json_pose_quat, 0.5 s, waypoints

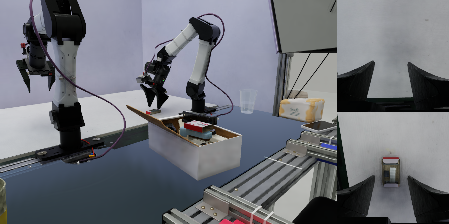R 185 -191 41, 0 57 -82, 100 -2 -2, 71. L 335 285 164, 59 -5 -81, -8 -100 0, 70. Camera -767 615 331, 70 -67 -25, -69 -72 0
{"right": {"position": [0.185, -0.191, 0.041], "rotation": [0.214, -0.685, -0.665, -0.205], "gripper": 0.071}, "left": {"position": [0.335, 0.285, 0.164], "rotation": [0.011, 0.949, -0.038, 0.312], "gripper": 0.070}}

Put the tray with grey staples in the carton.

{"right": {"position": [0.183, -0.193, 0.022], "rotation": [0.212, -0.684, -0.666, -0.209], "gripper": 0.072}, "left": {"position": [0.335, 0.284, 0.165], "rotation": [0.012, 0.949, -0.038, 0.313]}}
